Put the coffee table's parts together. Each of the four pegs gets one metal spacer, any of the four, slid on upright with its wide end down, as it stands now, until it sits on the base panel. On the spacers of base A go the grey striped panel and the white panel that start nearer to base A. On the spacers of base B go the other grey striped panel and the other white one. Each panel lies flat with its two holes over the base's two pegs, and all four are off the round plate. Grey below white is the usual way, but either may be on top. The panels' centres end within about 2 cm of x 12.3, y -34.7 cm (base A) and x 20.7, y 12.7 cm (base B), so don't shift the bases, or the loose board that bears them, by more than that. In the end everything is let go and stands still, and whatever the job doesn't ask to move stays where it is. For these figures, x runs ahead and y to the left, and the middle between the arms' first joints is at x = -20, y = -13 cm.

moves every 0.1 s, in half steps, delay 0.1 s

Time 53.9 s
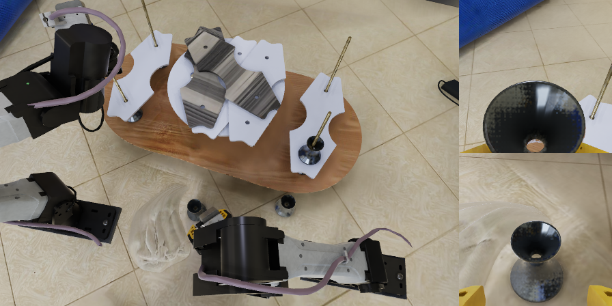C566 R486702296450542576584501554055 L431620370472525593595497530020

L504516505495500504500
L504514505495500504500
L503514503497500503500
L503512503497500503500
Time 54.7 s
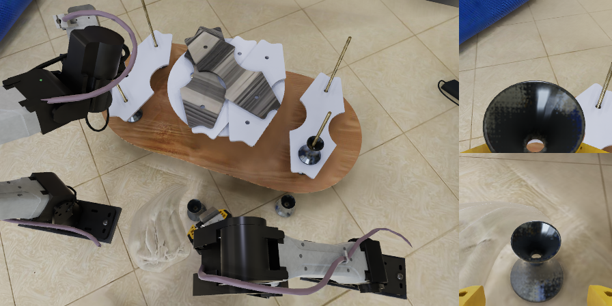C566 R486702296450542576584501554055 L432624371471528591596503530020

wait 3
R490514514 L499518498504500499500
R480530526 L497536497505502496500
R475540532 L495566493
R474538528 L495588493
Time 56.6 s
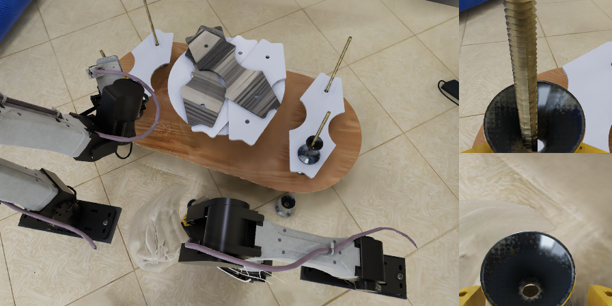C566 R480713306451542576584501554055 L433656372471524593595498531020

R495502498 L493540488493504505500
R495502498 L493538486493504505500
R495502498 L493534486495504504500
R495500498 L493538486493504505500
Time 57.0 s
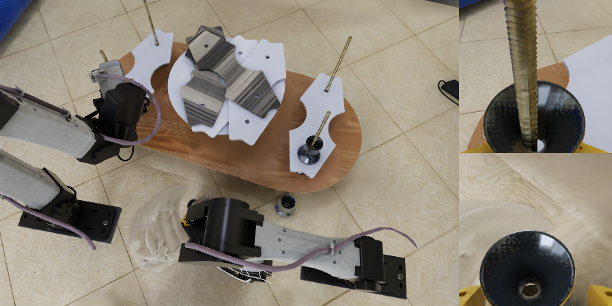C566 R480713306451542576584501554055 L433660372471524593595497531020

R495500498 L493536486493504505500
R495500498 L493536486493504505500
R495500498 L493530486495504504500
R495500498 L493524486495504504500
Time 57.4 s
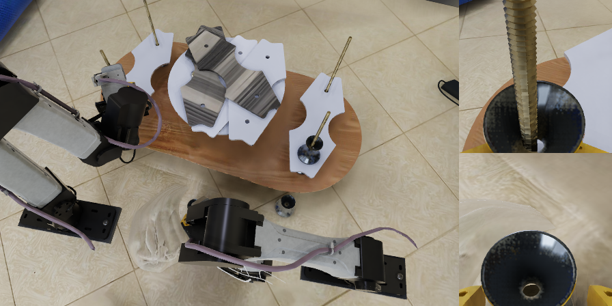C566 R480713306451542576584501554055 L433663372471524593595498531020

R496500499 L493520486493504505500
R496500499 L493518486493504505500
R497500499 L493516486495504504500
L493516486495504504500
L493516486495504504500
L493516486495504504500
L493516486493504505500
L493516486493504505500
L493516486495504504500
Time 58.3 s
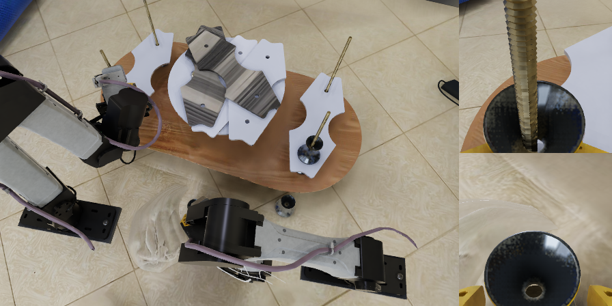C566 R479713306450542576584501555055 L433663372471525593595498530020

L491514486495502504500
L491514486495502504500
L491514486495502504500
L491514486495502504500
L493514486495502504500
L491514486495502504500
L491514486495502504500
L491512486
L491514486
L491512486
L491512486
L491512488
L491512488
L491512486
L491512486
L493516486
L493520486
L493522486
L491518486
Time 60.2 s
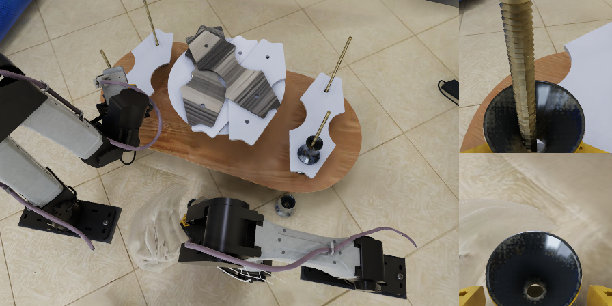C566 R479713306450542576584501555055 L433664372471525592595499530020

L491514486
L491512486
L491512486
L491512486
L493512486
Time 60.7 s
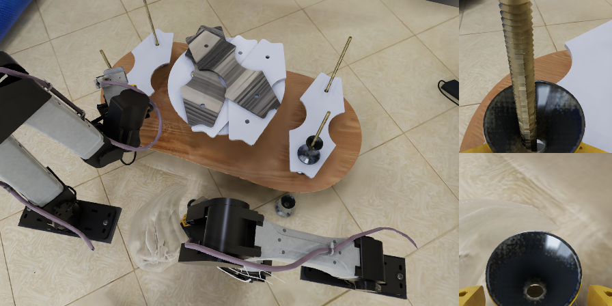C566 R479713306450542576584501555055 L433665372471525592595499530020

L493512486
L495508491
L495506491
L495506491
L495506491
L495506493
L495506493
L495506493
L495506493
L495506493
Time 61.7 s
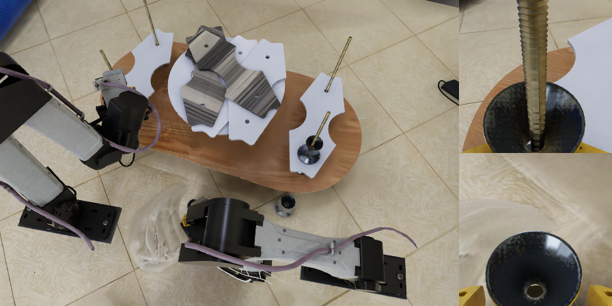C566 R479713306450542576584501555055 L432665371471526592595499530020

L495506493
L495506493
L495506493
L496506495
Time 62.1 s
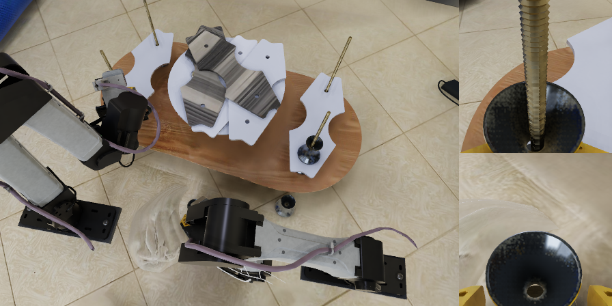C566 R479713306450542576584501555055 L432665371472526592595499530020

L494504496
L495502498
L495502498
L495502498
R500500500500500500495 L495502498498500501537
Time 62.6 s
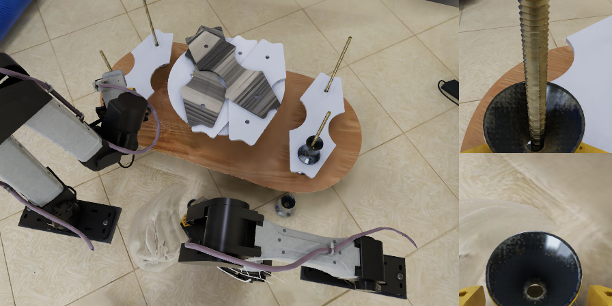C566 R479713306450542576584501555055 L432666371472526592596499529020

R500500500500500500495 L495502498499500503537
R500500500500500500492 L501494504502500499518
R500500500500500500492 L508488510
R500500500500500500492 L508488510
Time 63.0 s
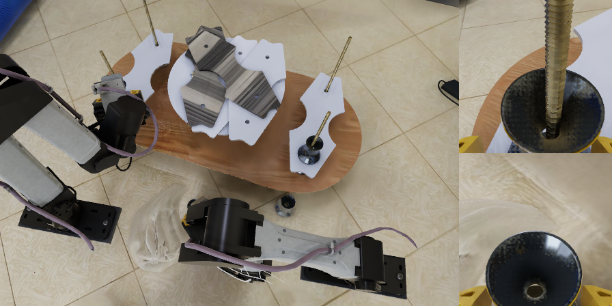C566 R479713306450542576584501555045 L431667369471528592596502529056

R500500500500500500492 L508488510
R500500500500500500492 L508488510
R500500500500500500492 L508488510
R500500500500500500492 L508488510
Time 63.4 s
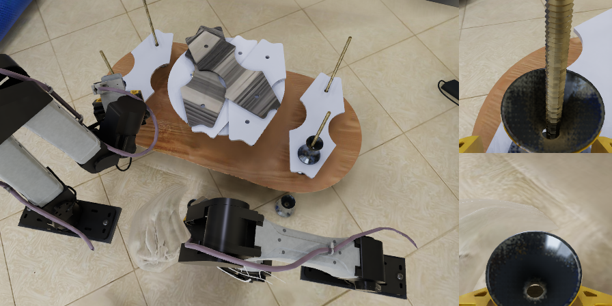C566 R479713306450542576584501555033 L431667369471528592596502529056

R500500500500500500492 L508488510
R500500500500500500492 L508488510
R500500500500500500492 L508488510
R500500500500500500492 L508488510
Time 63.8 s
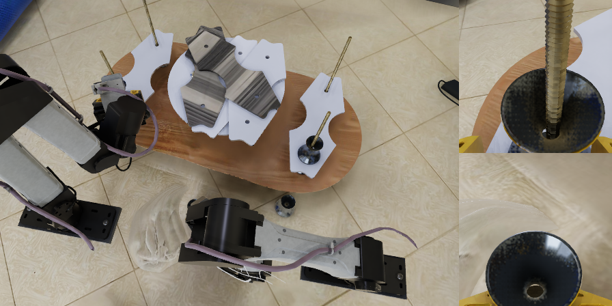C566 R479713306450542576584501555021 L431667369471528592596502529056

R500500500500500500492 L508490510
R500502500500500500492 L505492507
R500500500500500500495 L504494505
R500502500500500500495 L502494506
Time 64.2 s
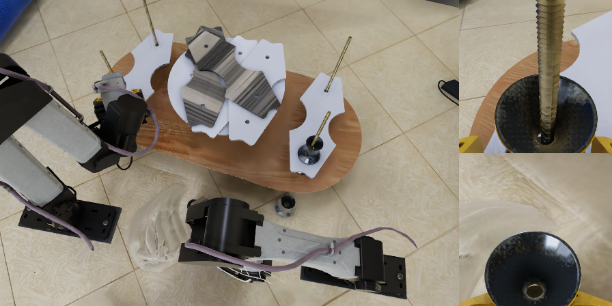C566 R479713306450542576584501555019 L431667370471527592596501529056

R500502500500500500506 L502494506
L502494506
L503494503
L504494505
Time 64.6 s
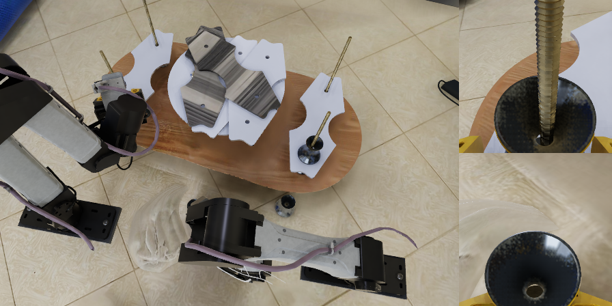C566 R479713306450542576584501555019 L431667370472527592596501529056

L502494506
L501494504
L503494503
L504494505
L502494506
L502494506
R512486485 L501494504
R521470469 L504494505
R535448462501502496500 L503494503
R534424458499504496500 L502494506
R518384491497508503500 L502494506
R509360518494510506500 L501494504
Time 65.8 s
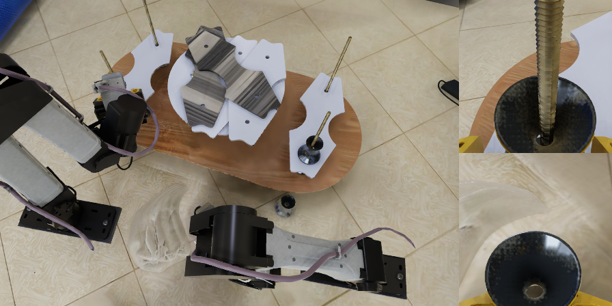C566 R485708300453548574582494556019 L431667370472527592596501529056

R506346534495508510500 L510484480
R509348542496506512500 L517474453
R513356536498500511500 L518434455508498493500
R517360530499496509500 L510402469512492487500
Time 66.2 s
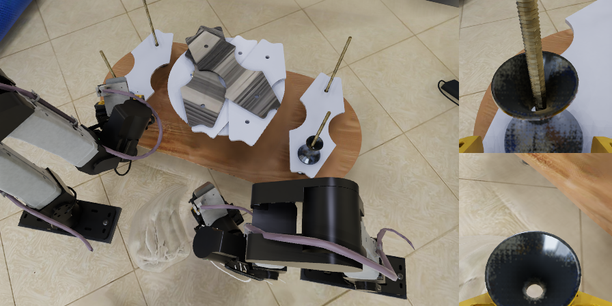C566 R487682306456549575586497552019 L433666363473531591596509525056

R523362528501494508500 L532396470523500477500
R527364528503494509500 L560408459531510468500
R534368535505498509500 L573440442528518466500
R538370540505500507500 L575456437526520465500
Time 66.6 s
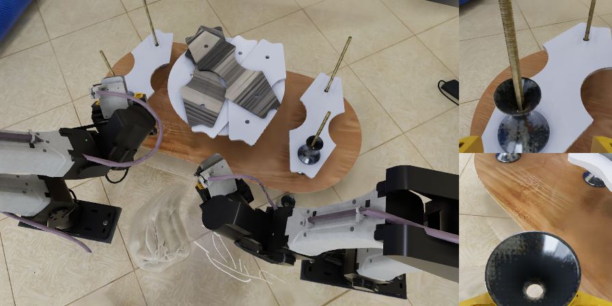C566 R493661312456549576586498551019 L442652355485523596599497516056

R542368551505504509500 L576466434523522464500
R544366558506508511500 L574474433519524465500
R555378563505512509500 L574486433513526470500
R564386564506514506500 L573498431508528480500
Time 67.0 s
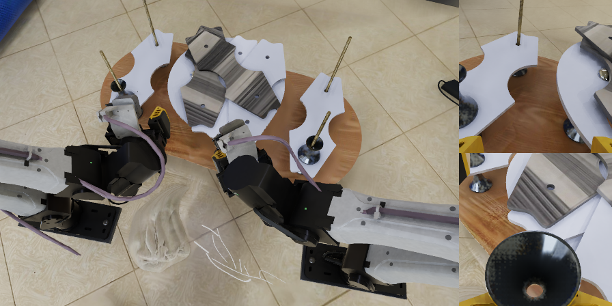C566 R503644322463549579590497544019 L458648343507515599598479496056

R571392566506516506500 L573512431505528492500
R575396567506518506500 L577516432504528499500
R581402566506518506500 L580524433503528508500
R585406565506518506500 L580528433502528512500
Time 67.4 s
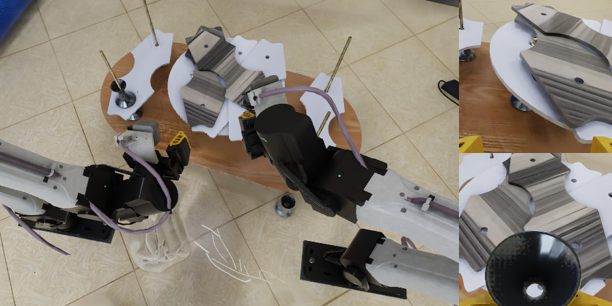C566 R518631334476549584596497529019 L472652331526514595595481477056

R589412564506518506500 L581534435502528516500
R589416564506518506500 L581540435502526518500
R591426563508518505500 L583546434501526521500
R591434565508516505500 L583552434501526521500
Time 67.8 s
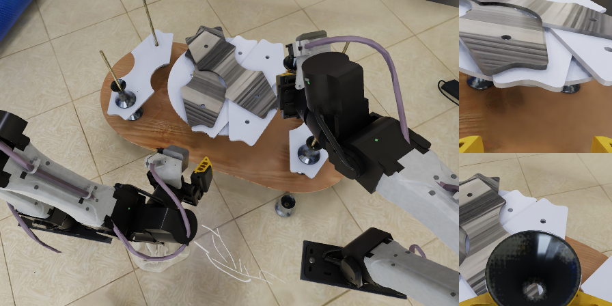C566 R536620347490546588599499512019 L485658320539516591592490462056

R589446564510512505500 L583556436500526519500
R585448565512510504500 L582560439500524519500
R572452559516506503500 L583564440503522520500
R564458554516502503500 L583564442502520516500
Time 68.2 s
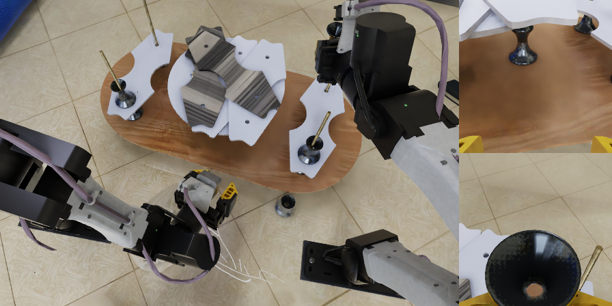C566 R553615358501543590600500498019 L499667310548519586587497451056

R550468546515500501500 L584566449501520515500
R543474544513498502500 L582570451500518513500
R531484538511496500500 L579570459500516511500
R525490534508496499500 L576570464499516509500
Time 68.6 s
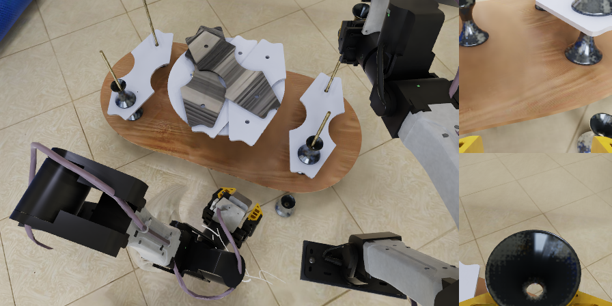C566 R564615367505538592600501494019 L514678303554521581583500444056

R508498523504494499500 L567564474498514507500
R500506517500494500500 L562562482497514510500
R494504513498494501500 L550558492496512508500
R495504510 L547554500496510506500
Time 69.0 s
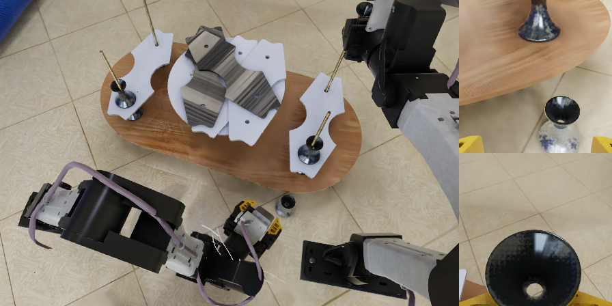C566 R565619370504540591600500495019 L525686298560522577579499439056

R496500508500496500500 L536552511496506508500
R496498508500496500500 L531550516498506507500
R498494505 L523546517498504505500
R497488503 L518546519500504506500
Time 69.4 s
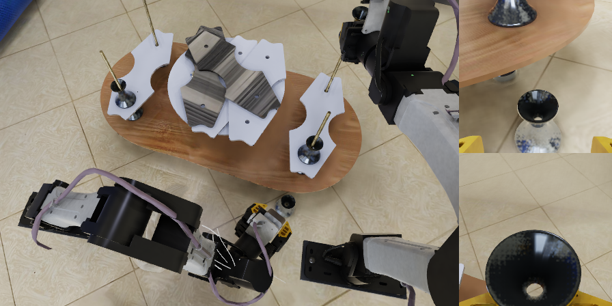C566 R565622371504543590600500496019 L530692299562524575577498437056

R498480501 L511544519500502506500
R498480501 L509540520
R498480501 L505530515
R498480501 L504522511
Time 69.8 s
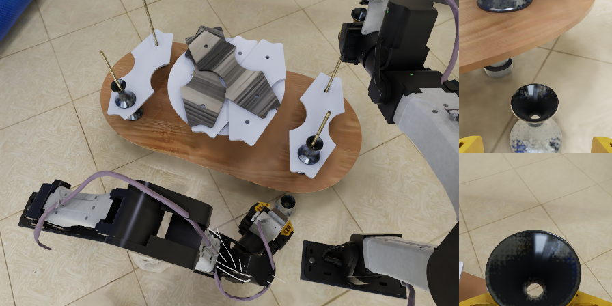C566 R565622371503543590600500496019 L532696301562525574577499436056

R498480501 L503516509
R496478501 L503516508
R498480501 L499516509
R497482499 L499516509
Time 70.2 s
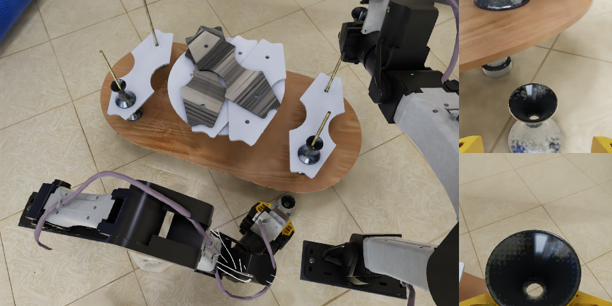C566 R565622371503543590600500497019 L532696300562525574577499436056

R497484499 L499516509
R497484499 L499516509
R497484499 L499516509
R497484499 L499516509
R497484499 L499514509
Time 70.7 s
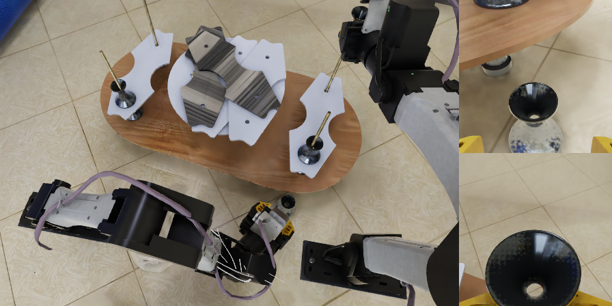C566 R565622372503543590600500497019 L532697301562525574577499436056

R497486499 L500508506
R499490498
R499492496
R499492496
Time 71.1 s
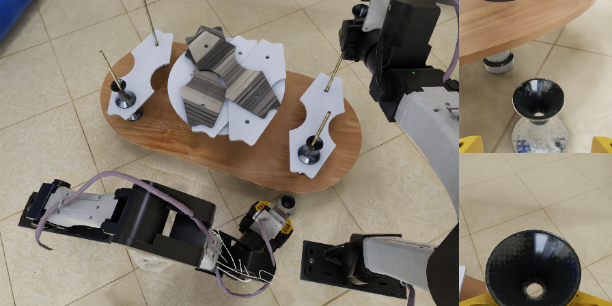C566 R565621372502542591600500497019 L532699302562526574577500436056

R499492498
R499492498
R499494498
R499494498
R499494498
R499494498
R499494498
R499494498
R499494498
R499494498
R499496498
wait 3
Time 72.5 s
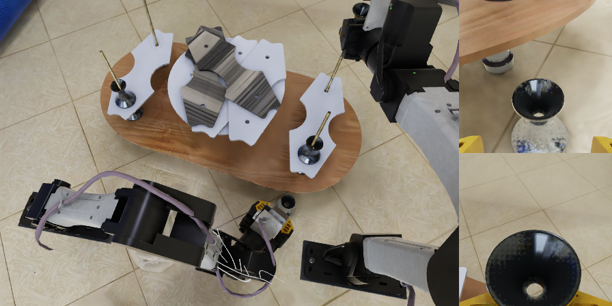C566 R565620372502541591600500497019 L532699302562526574577500436056

hold
R500506500498500501500
R500512500
R501516502496502501500
R501522504494502500500
R501526504492502501500
R502532506492502501500
R501536508492502501500
R502540510489502500500
R501536508490502502500
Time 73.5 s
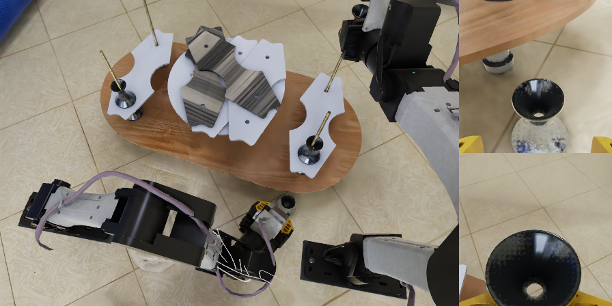C566 R565622372502543590600500497019 L532699302562526574577500436056

R503530508492502501500
R502524506
R502522506
R502522506
R502522506
R502522506
R502522506
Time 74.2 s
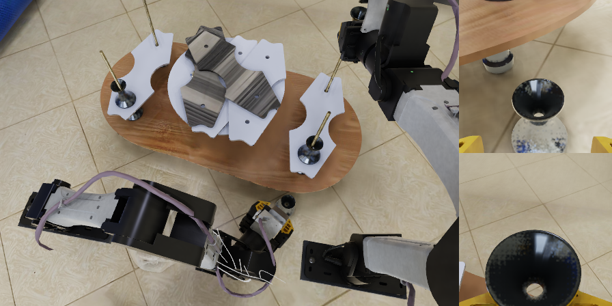C566 R565623372502544590600500497019 L532699302562526574577500436056

R501518504
R503510501
R500504500
hold
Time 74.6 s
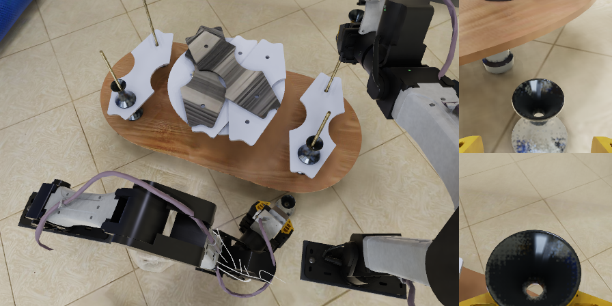C566 R565625373502546589600501497019 L532699302562526574577500436056

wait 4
R502522499503500501500 L510516511
R501540497504500501500 L521530524
R499574492 L524540532
R500602489 L522542530
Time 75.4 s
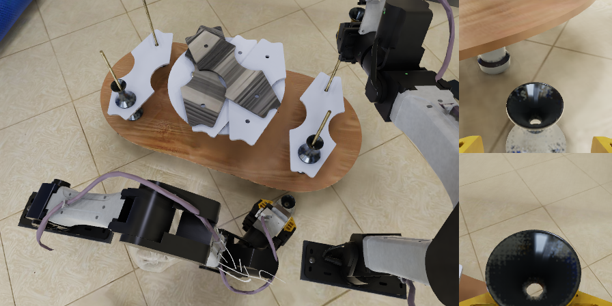C566 R565625374503541591600501497019 L534701304562525575577498437056

R500620489491500499500 L523534522
R500624489489500500500 L523528517
R500622487489498500500 L520524514
R499618485489498500500 L517522513
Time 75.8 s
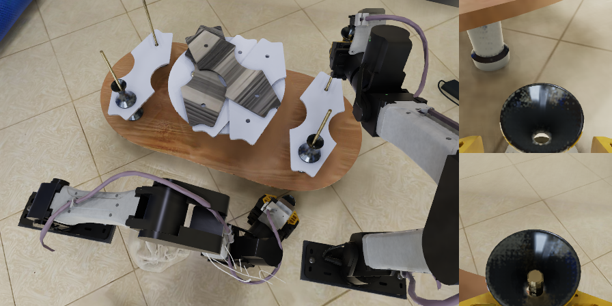C566 R565641375503540591600501496019 L538708309561525575578499437056

R498614484489498500500 L511514507
R500606481491498499500 L504506501
R499578479491498499500 L503500497
R499570479491498499500 L503500497
